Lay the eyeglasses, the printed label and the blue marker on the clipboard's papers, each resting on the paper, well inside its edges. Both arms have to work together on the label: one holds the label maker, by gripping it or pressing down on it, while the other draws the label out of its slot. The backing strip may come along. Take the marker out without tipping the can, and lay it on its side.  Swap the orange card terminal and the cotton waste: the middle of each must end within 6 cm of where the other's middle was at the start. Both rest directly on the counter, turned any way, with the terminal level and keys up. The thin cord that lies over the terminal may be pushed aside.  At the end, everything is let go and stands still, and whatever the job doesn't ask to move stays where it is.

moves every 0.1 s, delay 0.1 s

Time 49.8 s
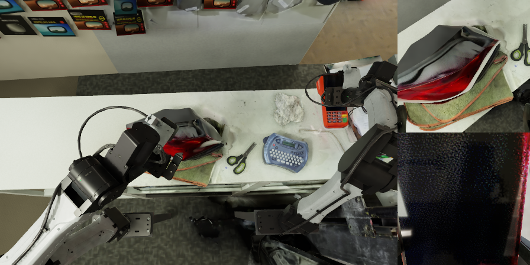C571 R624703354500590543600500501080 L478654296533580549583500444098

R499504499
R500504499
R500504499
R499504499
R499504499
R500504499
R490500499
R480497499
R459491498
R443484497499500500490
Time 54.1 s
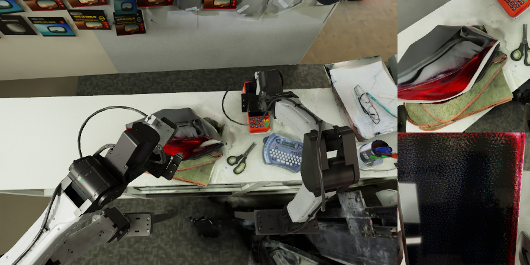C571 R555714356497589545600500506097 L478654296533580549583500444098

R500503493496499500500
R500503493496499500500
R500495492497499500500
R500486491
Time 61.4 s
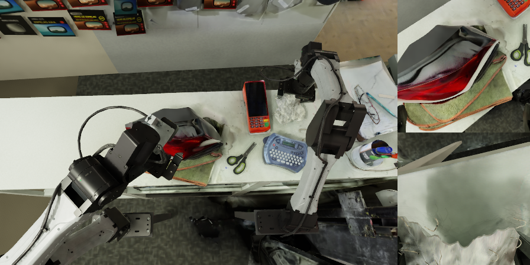C571 R588716358495600499598504479088 L478654296533580549583500444098

R503484503503500498490
R502487502
R502488502
R501491503
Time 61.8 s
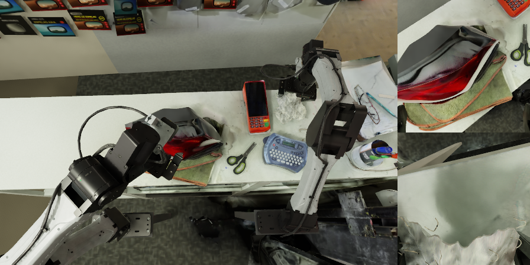C571 R589714359496600500598504479088 L478654296533580549583500444098

R501495502
hold
hold
hold
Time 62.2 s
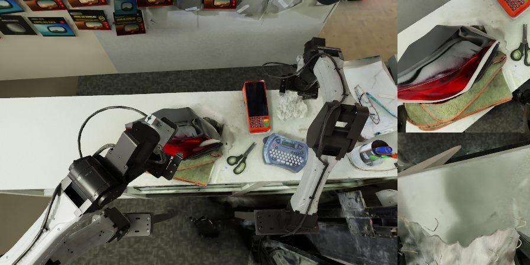C571 R589712359497600501598504479088 L478654296533580549583500444098

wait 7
R502501498500495500490
R504501496500490500490
R509501491500479500490
R514501487500470500490
R518501482500461500490
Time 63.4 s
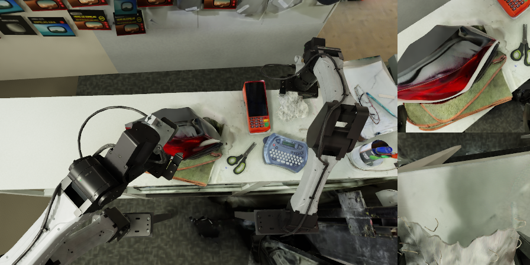C571 R589713358496600501600504495088 L478654296533580549583500444098

R522499481501455500490
R523498480501451499490
R522499480501449499490
R521500480501448499490
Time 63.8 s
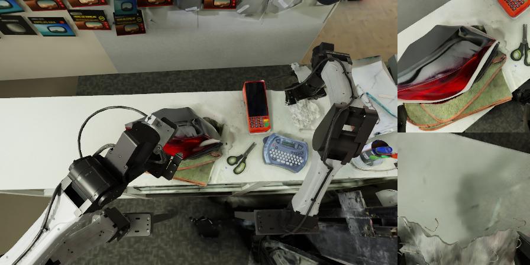C571 R596712352497600500591503542088 L478654296533580549583500444098

R521501480500447500490
R521502480500448500490
R520503480500448500490
R518508480500453500490
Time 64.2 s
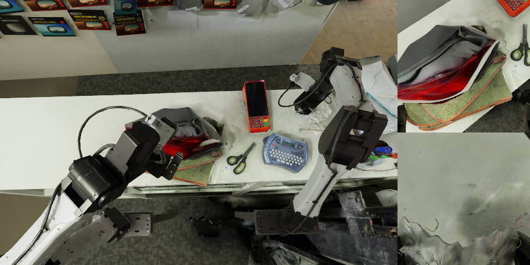C571 R602712347498600499566502575088 L478654296533580549583500444098

R516511482500457500490
R512517486500466500490
R509522489500474500490
R505522493500484500490
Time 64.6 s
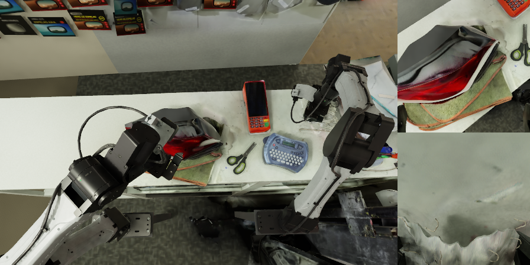C571 R606716344499600498535502594088 L478654296533580549583500444098

R504520495500491500490
R503514496500495500490
R502512494
R501510492497499501490
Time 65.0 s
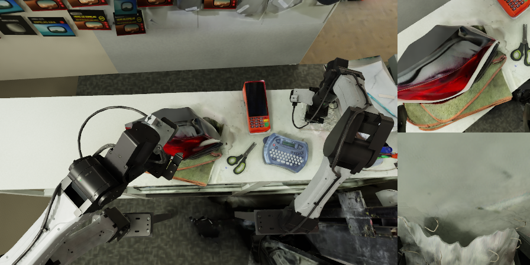C571 R607719345500600501528499596088 L478654296533580549583500444098

R501509491497500502490
R500509490496500502490
R500509490496500502490
R500509491497500502490
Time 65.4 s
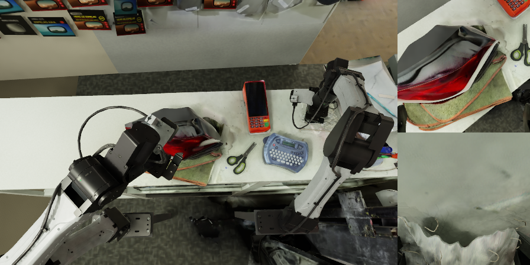C571 R607719344500600500528500596088 L478654296533580549583500444098

R499508492497500502490
R499506495
R499504498
R498503499
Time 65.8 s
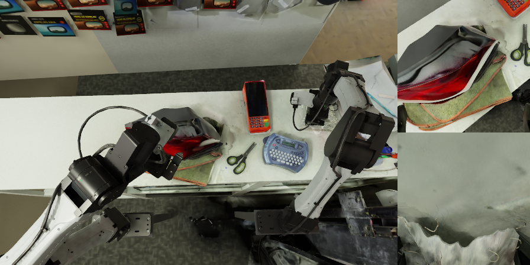C571 R607721343499600499528502596088 L478654296533580549583500444098

R498503499
R498503499
R498503499
R499502499
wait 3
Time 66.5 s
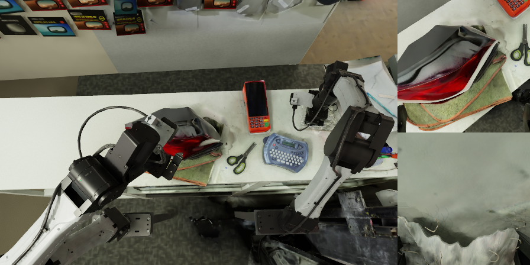C571 R607721342499600498528502596088 L478654296533580549583500444098

R500500500500500500514
R500500500500500500511
R500500500500500500509
hold
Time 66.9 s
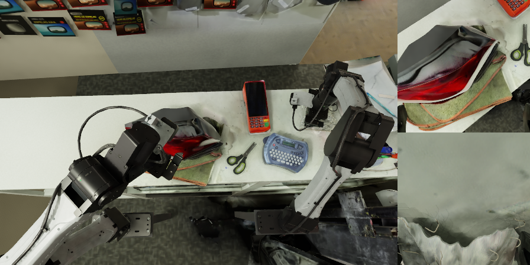C571 R607721342499600498528502596097 L478654296533580549583500444098

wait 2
R500491500
R500481500
R501464500502500499500
R502448502505500497500
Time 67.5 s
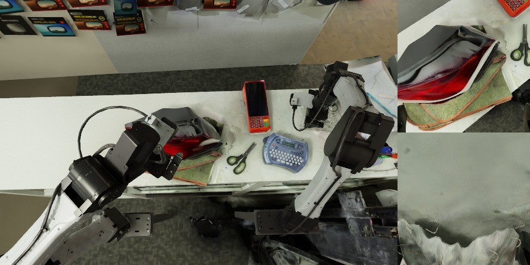C571 R606720341498600496527505596097 L478654296533580549583500444098

R506427500509502494500
R510408497513503491500
R520400488513508486490
R529403479510512483490
